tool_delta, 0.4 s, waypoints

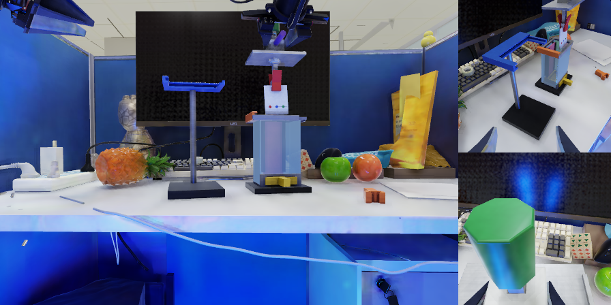R 101 -220 585, -13 39 91, 99 -1 15, 38. L -226 -191 414, 71 26 65, 68 0 -74, 41. Camera 99, 0 2 100, 100 1 0

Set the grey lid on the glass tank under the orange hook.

R516509506501505501489 L500500500500500500501
